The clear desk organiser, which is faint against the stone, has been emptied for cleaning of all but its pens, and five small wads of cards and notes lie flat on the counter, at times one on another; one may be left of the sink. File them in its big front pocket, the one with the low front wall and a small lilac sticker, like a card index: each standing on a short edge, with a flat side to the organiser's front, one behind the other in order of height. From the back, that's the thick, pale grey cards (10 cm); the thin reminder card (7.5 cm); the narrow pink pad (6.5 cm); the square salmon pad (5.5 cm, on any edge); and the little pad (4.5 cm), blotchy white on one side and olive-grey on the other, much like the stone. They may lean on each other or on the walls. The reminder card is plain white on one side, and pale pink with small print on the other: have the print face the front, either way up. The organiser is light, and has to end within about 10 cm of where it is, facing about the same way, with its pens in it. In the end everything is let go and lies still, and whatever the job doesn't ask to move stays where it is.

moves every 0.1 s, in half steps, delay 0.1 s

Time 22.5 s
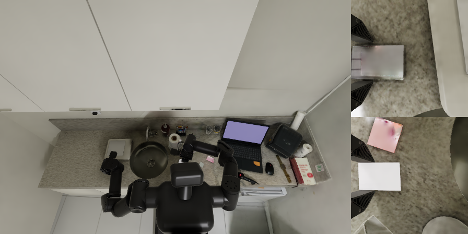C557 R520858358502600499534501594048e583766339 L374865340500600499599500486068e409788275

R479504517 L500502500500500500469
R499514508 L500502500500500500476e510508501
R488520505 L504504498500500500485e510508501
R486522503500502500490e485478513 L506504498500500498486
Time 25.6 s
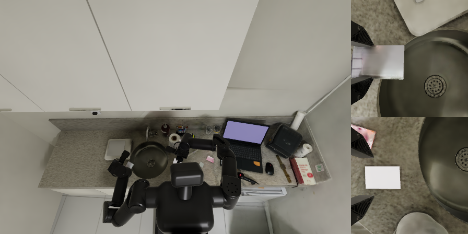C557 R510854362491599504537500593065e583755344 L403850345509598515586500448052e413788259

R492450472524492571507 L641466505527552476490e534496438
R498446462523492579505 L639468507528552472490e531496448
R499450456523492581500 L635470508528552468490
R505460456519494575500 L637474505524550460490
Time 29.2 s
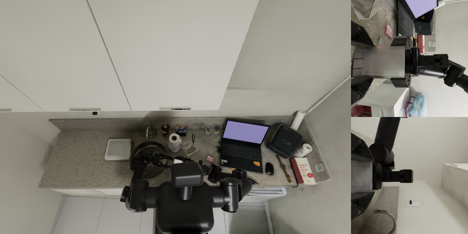C557 R496821352404485522522502597052e609786303 L498836352596517478478500403052e430799286

R498498502500500500486
R498498500500500500486
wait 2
L500500500500500500516
L500500500500500500516
L500500500500500500513
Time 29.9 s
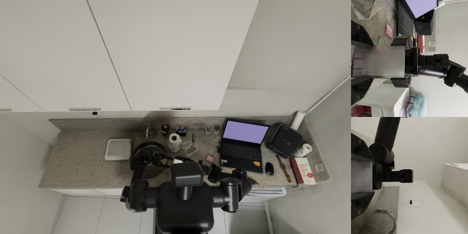C557 R496820352404485522522502597052e609786303 L498836352596517478478500403057e429799286

L500500500500500500506e470488508
L492498502e461482510
L474502500
R513504509498506496490 L465494510502500502500
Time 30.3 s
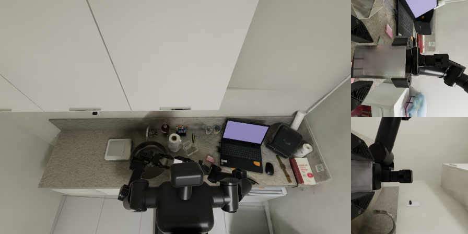C557 R496820352404485522522502597052e610785303 L496836352596518477477500403066e425797287

R521506517498512492490 L457492515502498504500
R548512533491524487490 L471502522505500522500e447470513
R569516548487536483490 L491514521508502538500e439464514
R594522562479548477490 L509526517518510559492
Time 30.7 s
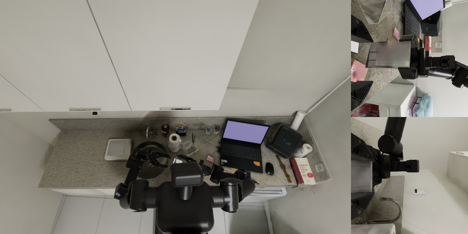C557 R505823359408495539539504592052e617780300 L491837355592532478477499403067e419793290

R604526568472554476490 L521534519521510573492
R613524569471558478490e559450452 L529528522525512577493
R611522569469558482490e543460457 L533528522527514576500
R596520558471552488490 L538528524529514576500
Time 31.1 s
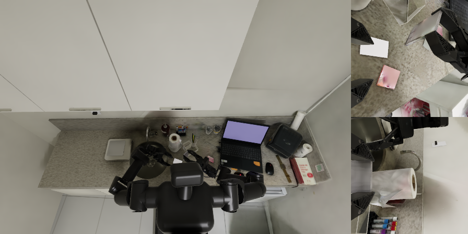C557 R524828373429517569570511570052e628771294 L493846359564575481472498404059e415789295

R581516551475544492490 L544526523529514576500
R552510533482530495490 L547522519526516566500
R531504522490518497490 L543522517524516559500
R513500511496508498490 L527518512517510541500
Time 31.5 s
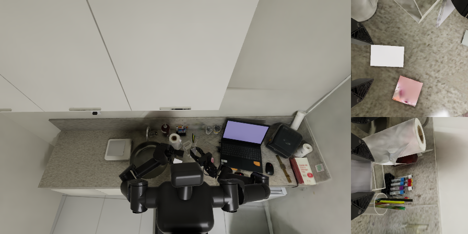C557 R540832382453534582588516544052e631767292 L499853365510599496465500406059e427789312

R504498504 L522514505512508525500
L506510504505504512500e514486529
L504508496e499486520
L494502502
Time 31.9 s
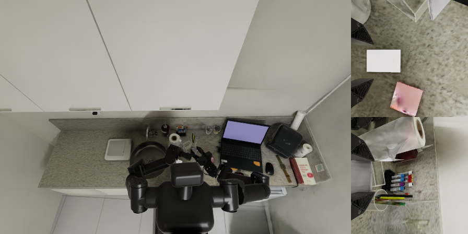C557 R540832383454534582589515543052e631767292 L502854366499600500463500407059e435788319

L494504498
L496506496
L496508496
L496506498
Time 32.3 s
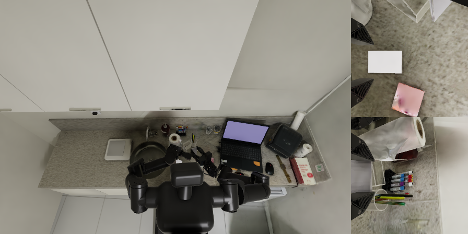C557 R540832383454534582589515543052e632767292 L502854366499600501462500407059e434787320

L496504498
hold
hold
hold
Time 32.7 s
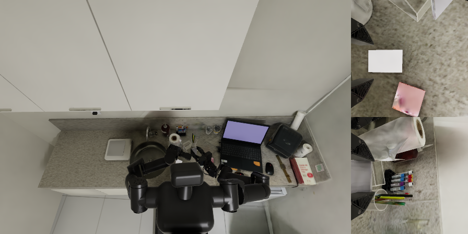C557 R540832383454534582589515543052e631768292 L501854366499600501462500407059e434787320

R497500508502500502490 L500504500
R493500514506500504490 L500506500
R482500529512498507490 L500514500
R474500540517498509490 L500522500e497492510
R477510542517500509490 L500532498e499492510
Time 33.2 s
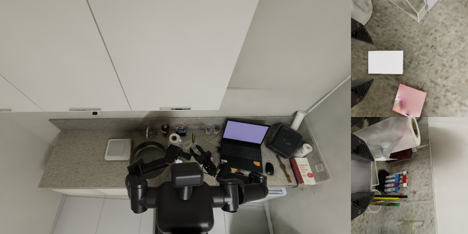C557 R538831388453527584588516545052e628771293 L501856366499600501462500407059e434787320

R478516537515500509490 L496532504
R485530521508500505490 L496530502
R492538506 L502528496
R496546500 L504520496
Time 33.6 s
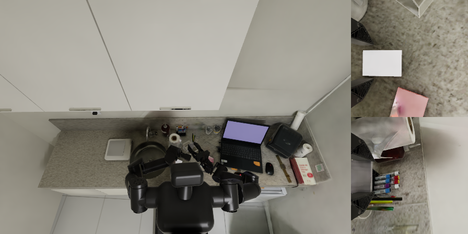C557 R535834394452517586587516546052e620779296 L501862367499600501462501407059e434787321

R496546498 L504512496
R494538500e473528490 L504506496e499494508
R492530504e475524492 L504502496e497492510
R494518504 L500498502502502502474
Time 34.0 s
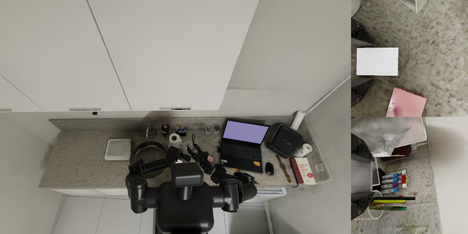C557 R534842395452517586587516546052e616784295 L501865366499600500462500407059e434787321

R496512500 L500498504502502500474
R498506498 L500500502500500500480
R498504498 L500502500500500500485
R498502498 L500500498500500500486
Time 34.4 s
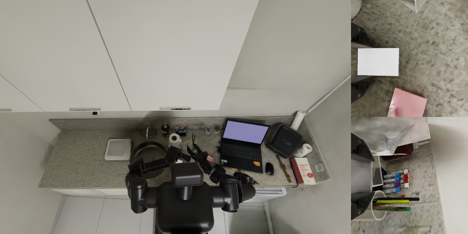C557 R534843396452517586587516546052e614785295 L501864366499600501461500408048e434787321

R498502496 L500500500500500500486
R498502496 L500502500
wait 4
L500496498
L500490498
L500478498
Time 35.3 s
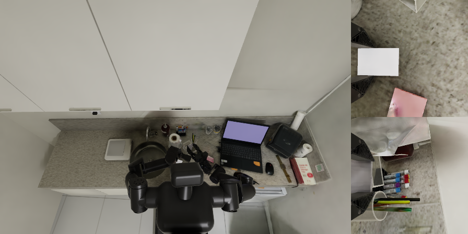C557 R533843396452517586587516546052e614785295 L501864366499600501462500408048e434786321

L500468504500500498490
R500500500500500500514 L500468502497498488490
R500500500500500500512 L498470498493496480490
R500500500500500500510 L494472492488496471490e442490476
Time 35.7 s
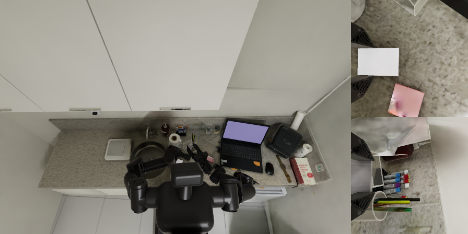C557 R533843396452517586587516546056e614785295 L502859365504600498462500408048e431785321

L493474488486494463490e434492462
R500496500 L485472491485492459490
R502490500 L485474487485492459490
R502476500 L485476485485492459490
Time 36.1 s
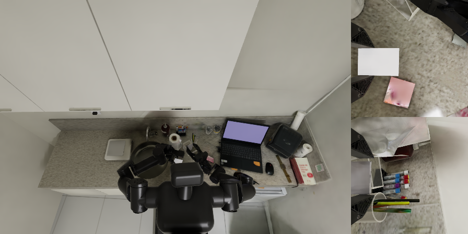C557 R533842395451517586587516546063e614785295 L502854363531594489465500406048e419784314

R504464500 L487476483485492459490
R508464494 L483478485485492459490
R511472487 L483478485485492459490
R522488461 L483480487485492459490
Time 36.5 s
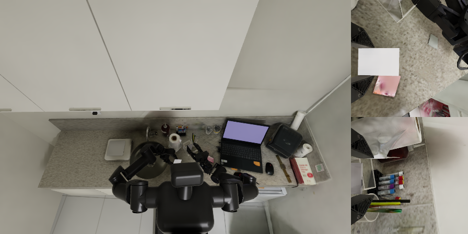C557 R534837394452517586587516546063e619782294 L501848359559579481468501405048e411783304

R530496436500498500500 L485480485485492459490
R509500425504484500500 L485480485485492459490
R483494427510472501500e514494469 L487480485487494459490e512522465
R449484423518456503500e499506480 L489480485487494459490e522528469
